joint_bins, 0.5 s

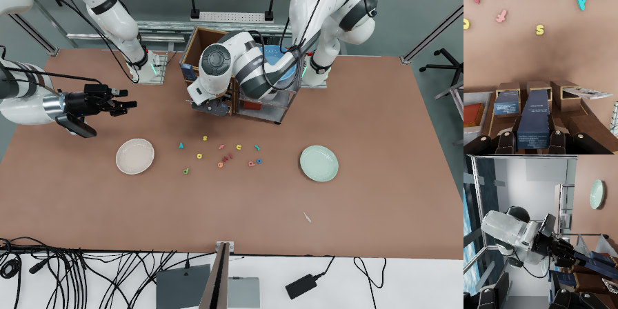R joints -36 5 29 -121 77 78 -38, 484 -309 432, -17 99 -1, 0 -1 -100, 56. L joints -33 35 -23 -72 -9 97 -42, 368 -55 279, -34 -13 -93, -14 -97 18, 33. Camera 837 26 930, -32 0 -95, -2 100 1

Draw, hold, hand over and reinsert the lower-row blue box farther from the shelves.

128 128 128 128 128 128 128 161 127 128 129 128 127 128 128 96
